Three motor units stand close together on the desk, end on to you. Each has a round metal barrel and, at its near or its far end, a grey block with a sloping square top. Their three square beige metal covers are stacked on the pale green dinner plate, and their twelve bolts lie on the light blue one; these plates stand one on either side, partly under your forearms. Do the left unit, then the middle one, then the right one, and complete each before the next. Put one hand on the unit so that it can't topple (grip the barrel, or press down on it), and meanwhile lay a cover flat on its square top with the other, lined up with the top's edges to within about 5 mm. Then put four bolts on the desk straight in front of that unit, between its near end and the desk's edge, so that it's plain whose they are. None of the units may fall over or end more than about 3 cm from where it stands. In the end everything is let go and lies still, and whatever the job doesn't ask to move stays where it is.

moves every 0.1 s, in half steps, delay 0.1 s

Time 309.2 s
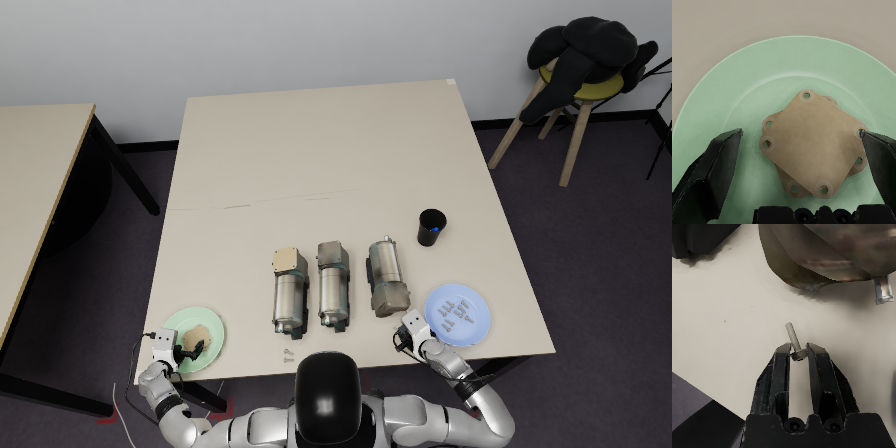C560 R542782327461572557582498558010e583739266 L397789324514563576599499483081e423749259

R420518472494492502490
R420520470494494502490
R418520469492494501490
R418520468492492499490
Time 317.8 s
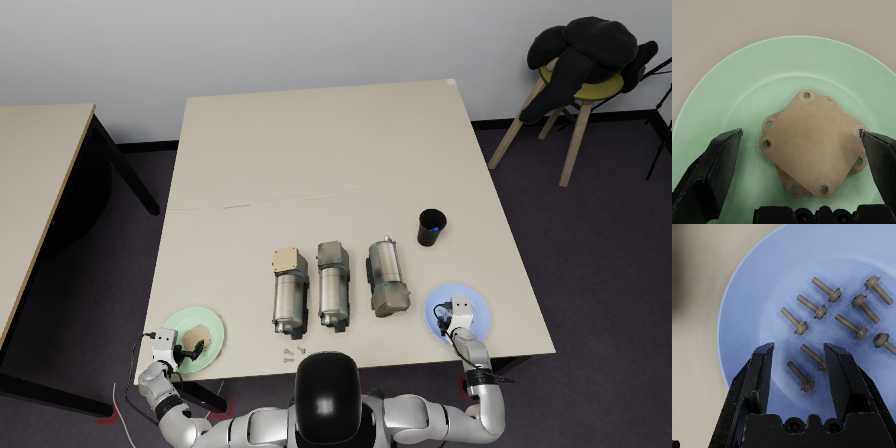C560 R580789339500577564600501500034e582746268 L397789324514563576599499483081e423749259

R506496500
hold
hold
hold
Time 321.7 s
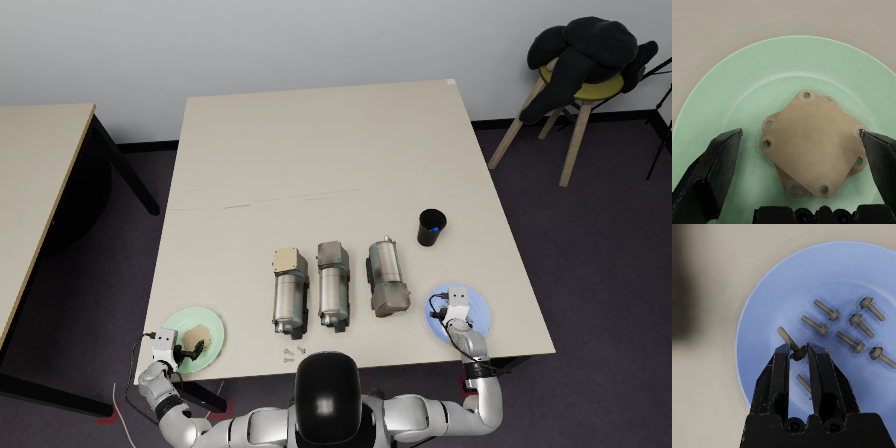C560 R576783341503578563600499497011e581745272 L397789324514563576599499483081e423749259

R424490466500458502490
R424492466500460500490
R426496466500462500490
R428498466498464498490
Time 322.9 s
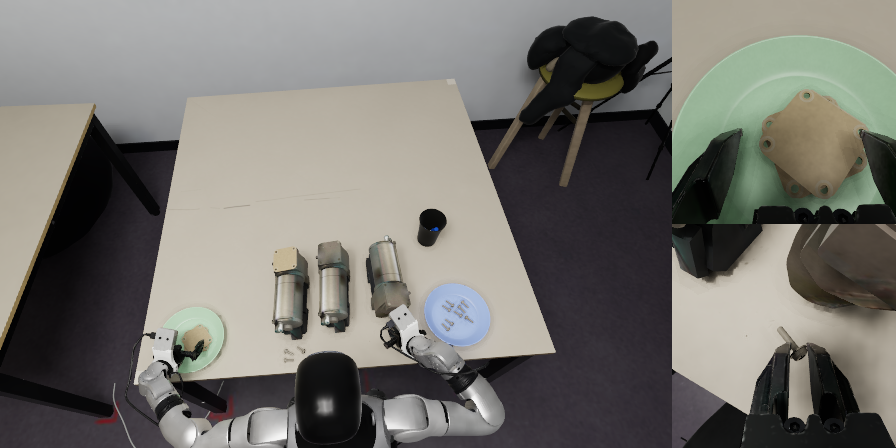C560 R536779327465576554583499556011e581745273 L397789324514563576599499483081e423749259

R421522462492480501490
R423524460492480499490
R425526460492482499490
R425526460492482499490
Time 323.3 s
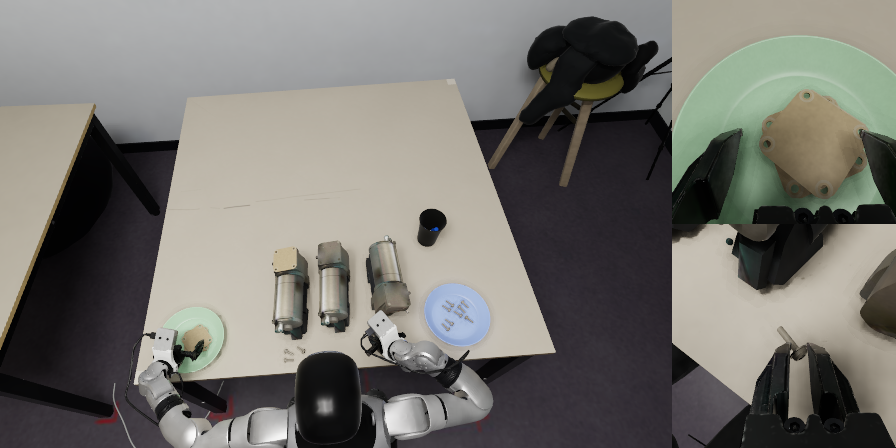C560 R522780323458575551576499565011e578750280 L397789324514563576599499483081e423749259

R425526462492484499490
R425526464494484500490
R427530464494486498490
R426530468496488498490
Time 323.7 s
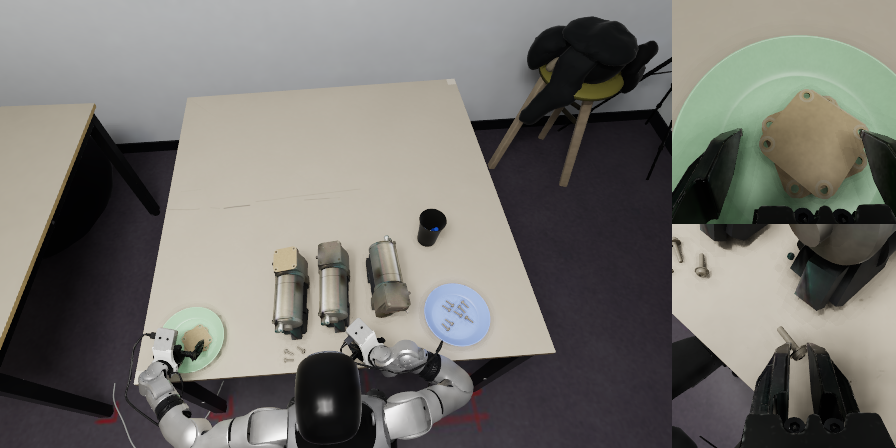C560 R508783319452575546570500572011e570757288 L397789324514563576599499483081e423749259

R426530470496488498490
R426528474498490498490
R427528478500492498490
R431528481500492498490
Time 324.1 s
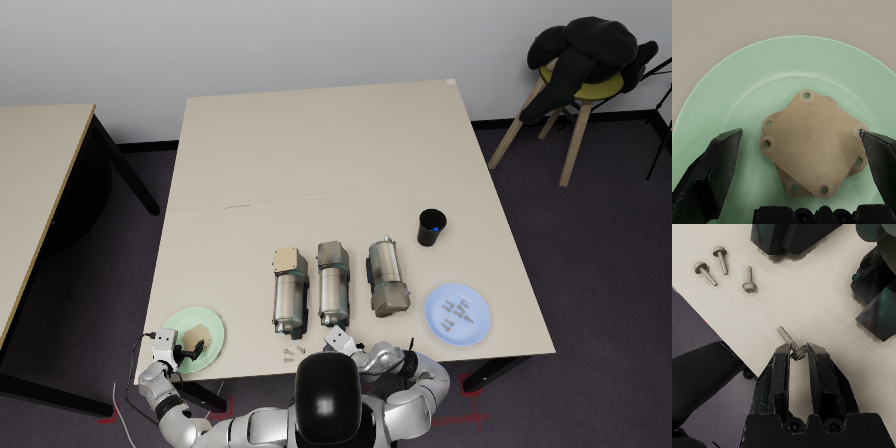C560 R493787314449575542565502576010e558764293 L397789324514563576599499483081e423749259

R455522486500492496490
R461520489502492496490
R461520487502492498490
R457518487502490500490
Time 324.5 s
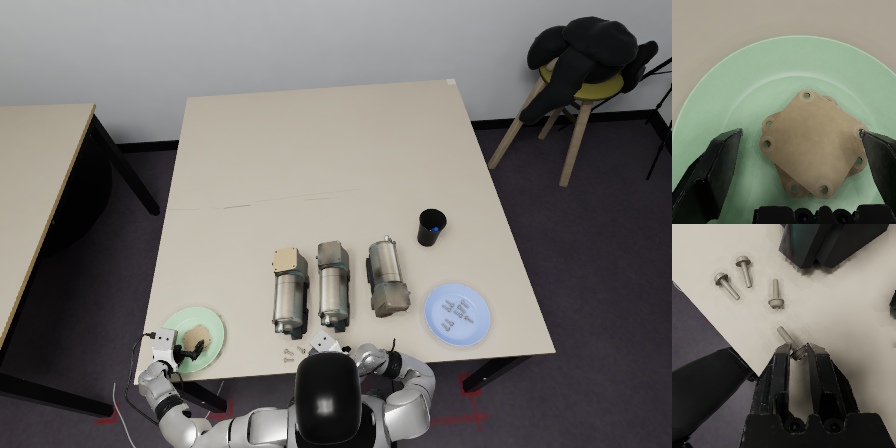C560 R486790313449576541563501578010e550767294 L397789324514563576599499483081e423749259

R463516487502492500490
R473508490502494500490
R477508488502492500490
R479508488502490502490
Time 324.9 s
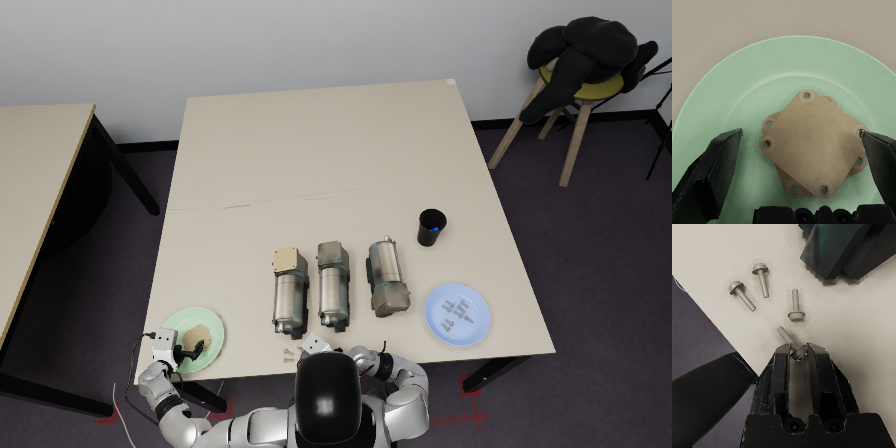C560 R482792312449576540561500579010e547768294 L397789324514563576599499483081e423749259

R477510486502488502490
R477510488502488502490
R475510488502488502490
R475508488500490502490
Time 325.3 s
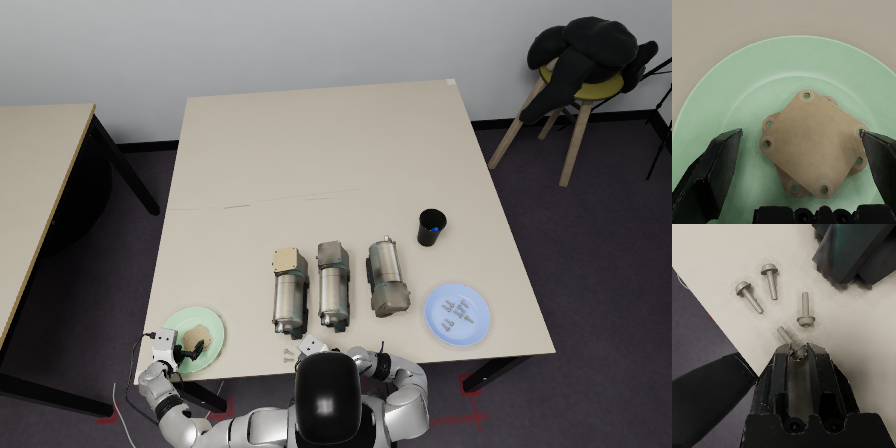C560 R480794312447575539558500581010e546768295 L397789324514563576599499483081e423749259

R481504486500492502490
R487502489502494500514
R489500489502494500509
R489498489502494502506
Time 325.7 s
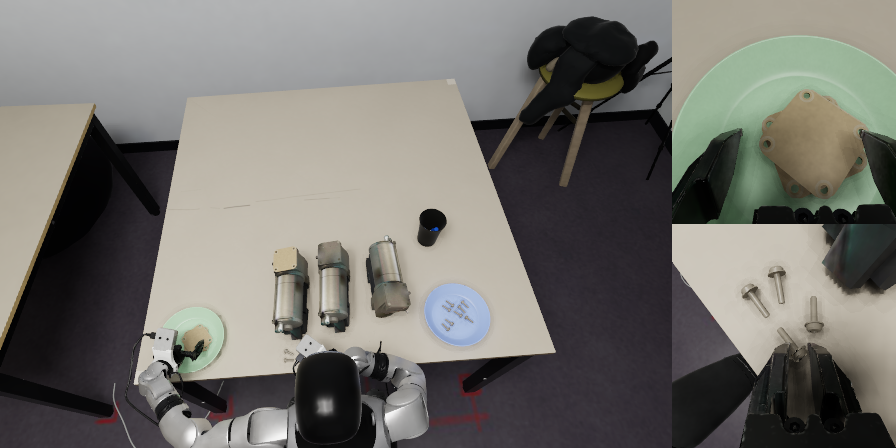C560 R479795312446575538557500582020e545768295 L397789324514563576599499483081e423749259

R489498489
R491498489
R493498491
R494498494
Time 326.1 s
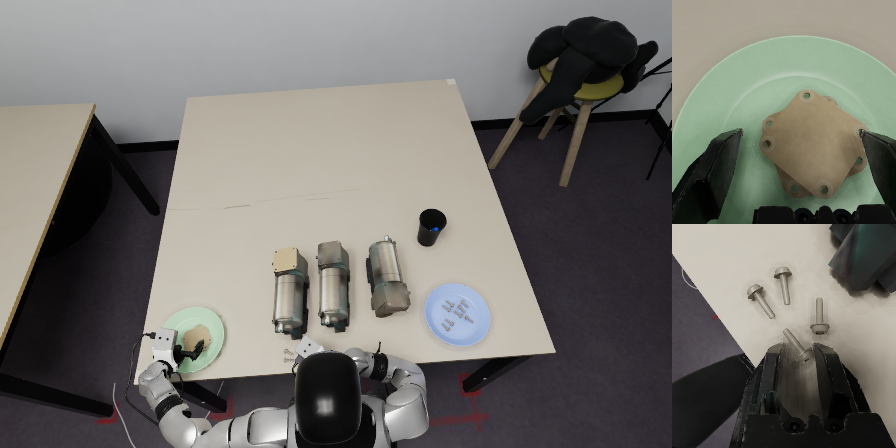C560 R478795311445575537555500583020e545768295 L397789324514563576599499483081e423749259

hold
hold
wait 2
L501490508500486500500
L501480518500470500500
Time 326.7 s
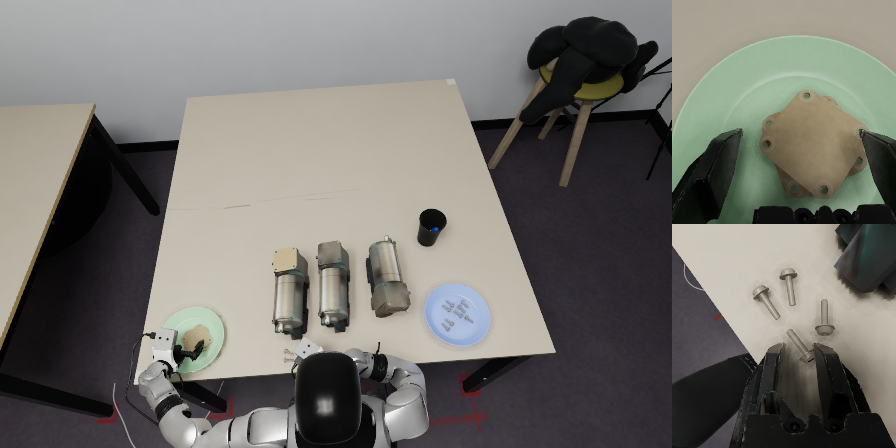C560 R477795310444574537555500584020e544768295 L396789324511564576599499486081e423749258

L508472527502460498500
L509468533504458498500
L510474525502458498500
L511484515502458498500
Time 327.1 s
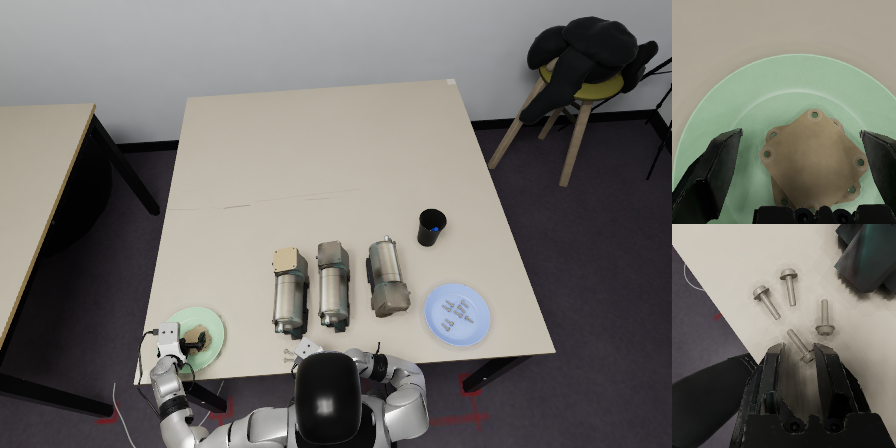C560 R477795310444574537555500584020e544768295 L397785328492564577599500511081e424749255

L512490501500458498500
L513492493500458500500
L511496483500458500500
L512500477502462500500
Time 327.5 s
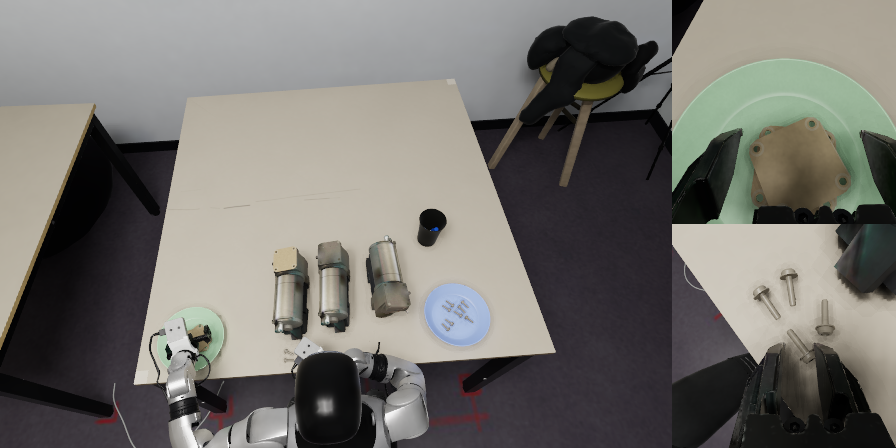C560 R477795310444574537555500584020e544768295 L399785327472564571593500536081e426754253

L507496483502472500500
L503500488502480502500
L501506490500484502500
L503510490502486500500
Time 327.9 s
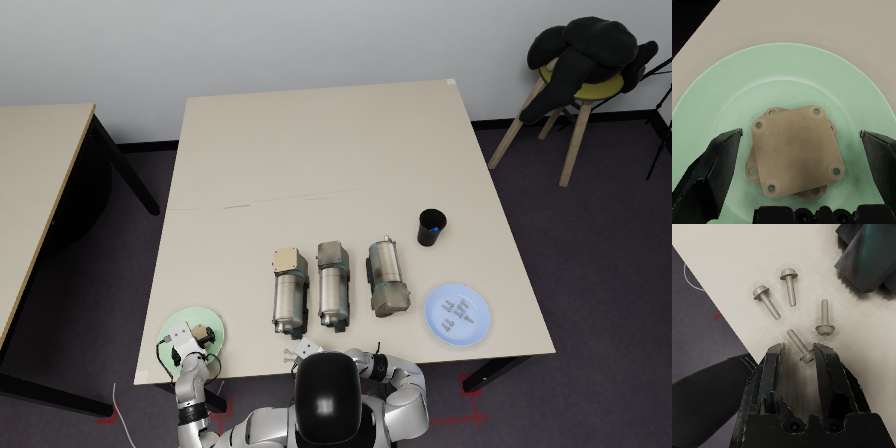C560 R477795310444574537555500584020e544768295 L400786324461564566587500550081e429759252

L505508490502486500500
L505510490502486500500
L504506494502488500500
L504502498502492500500
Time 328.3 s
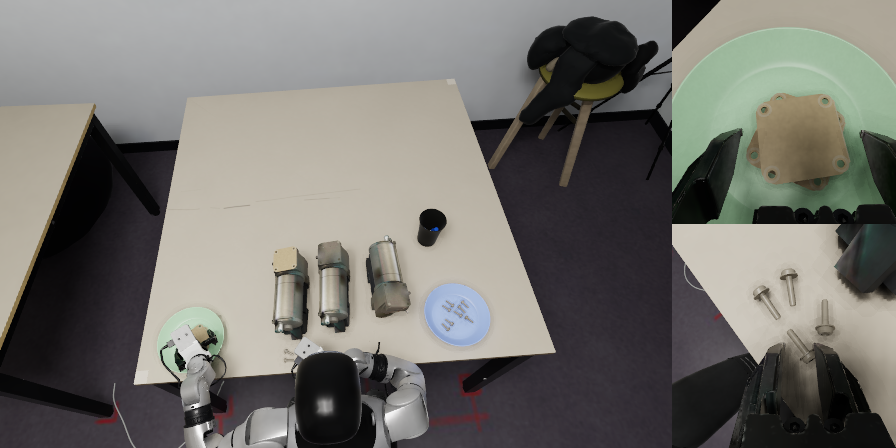C560 R477795310444574537555500584020e544768295 L400788322456564563582501557081e430761251

L504500500
L504500502
L504502502
L504502502
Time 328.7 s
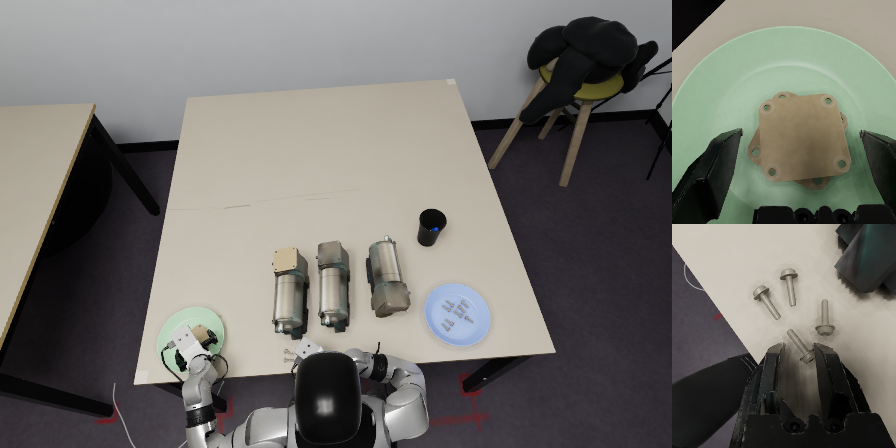C560 R477795310444574537555500584020e544768295 L400788322455564562581500559081e431762251

hold
hold
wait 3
R504470504502498502500
R508440507504496506500
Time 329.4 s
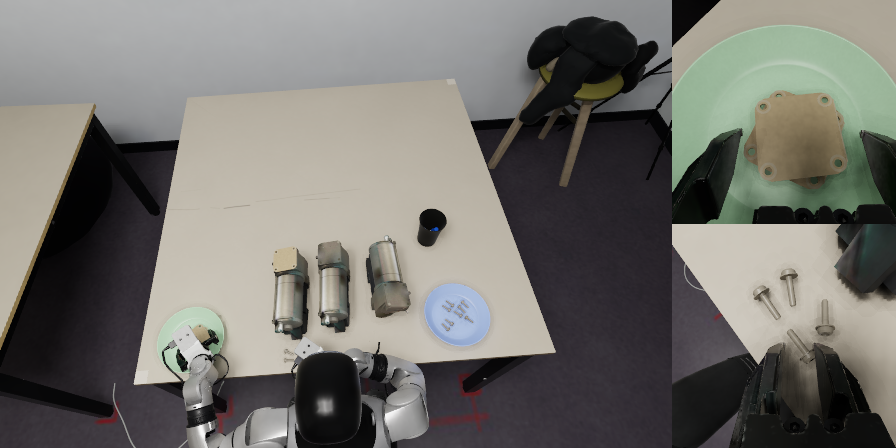C560 R478794311444574537555499584020e544768295 L400788323455564563581500558081e431763251

R506448504502496506500
R505446508503496510500
R505436514507494515500
R505430514509492517500
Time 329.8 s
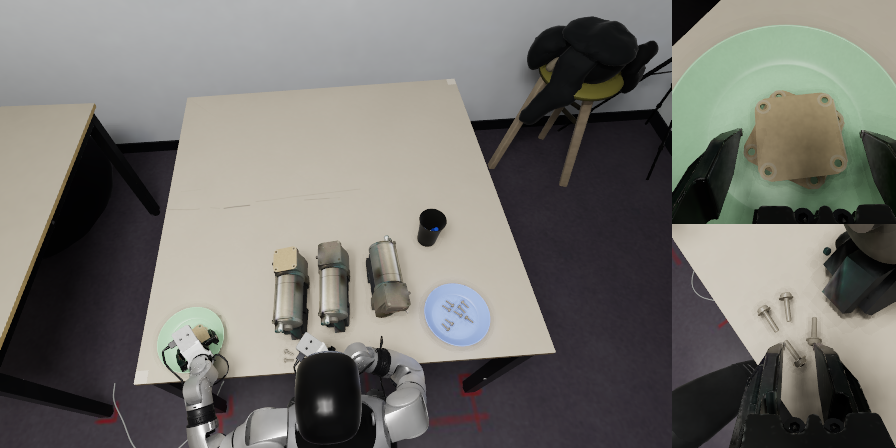C560 R478783312438569538552500586020e545765298 L400788323455564563581500559081e431763251

R508430521509492517487
R512428525509490519487
R512432527509492517495
R518434531507492517500
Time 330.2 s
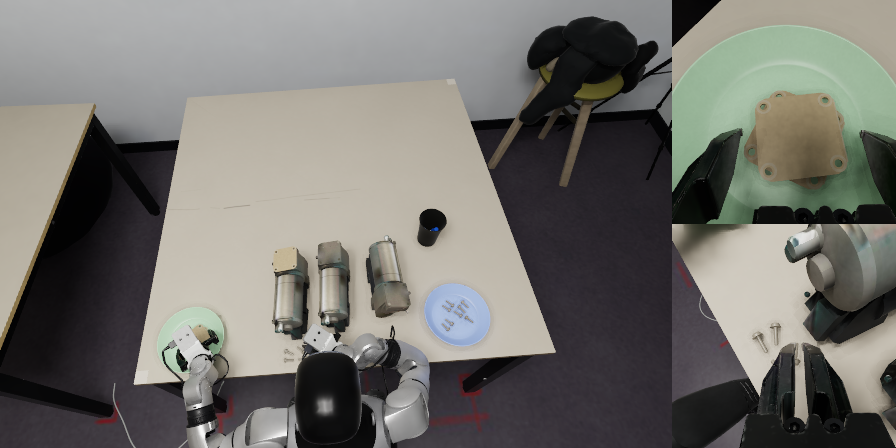C560 R479772316430561538548500588004e549761301 L400788323455564563581500559081e431763251

R521434536505492514500
R531440545505494512500
R533444545503494510500
R538454553503498508500
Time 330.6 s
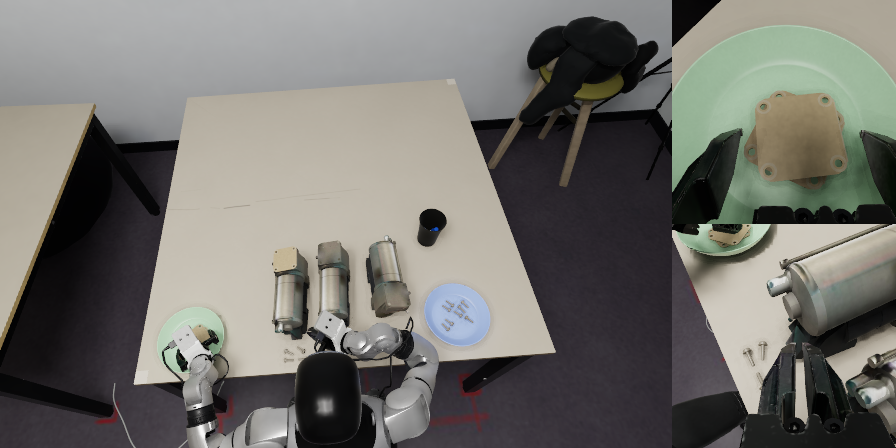C560 R484761322423553535542501591004e555755304 L400788323455564563581500559081e431763251

R541456559504500506500
R531472543
R531478541 L498512506500496500500
R531484539502504500500 L493522509500494498500
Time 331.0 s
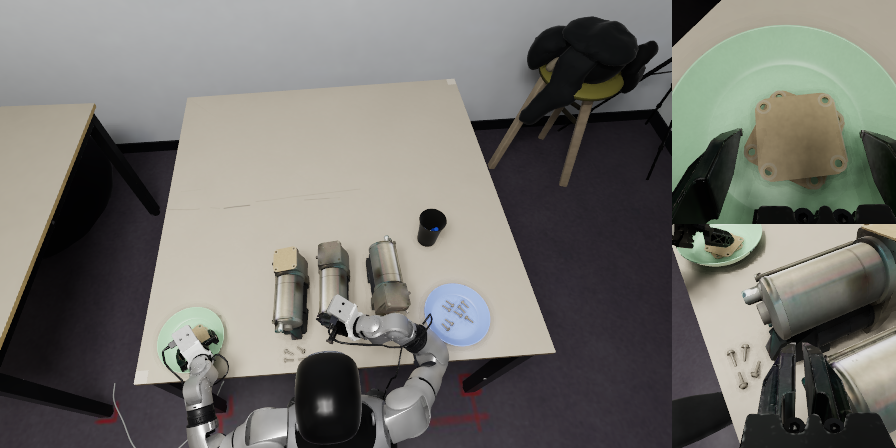C560 R489756328421551533540502592004e560751304 L401789323455563563581500559081e431763252

R535486545502506498500 L491528509500492498500
R524488532 L492522503500494500500
R520492530 L496516502
R520496526500504498500 L498512500
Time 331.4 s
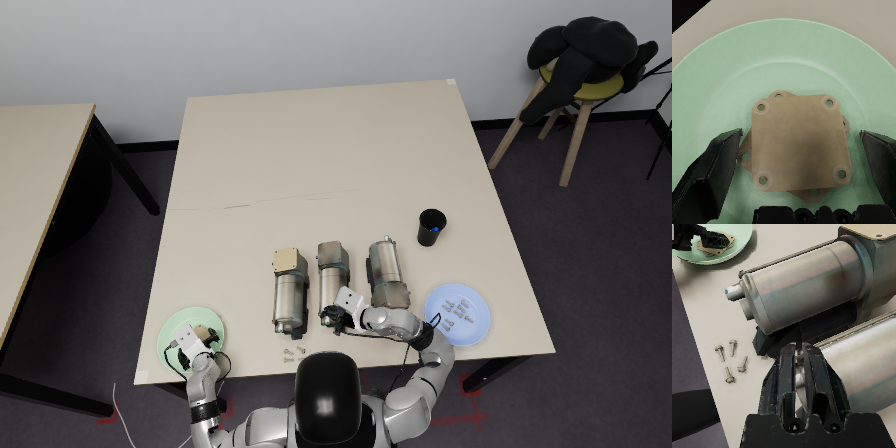C560 R493756332421552534540501592004e562749303 L399792324452563561578499562081e432765253

R520498528502506498500 L498510500
R518500525 L498508500
R516500523 L498508500
R518500523500506498500 L500508500
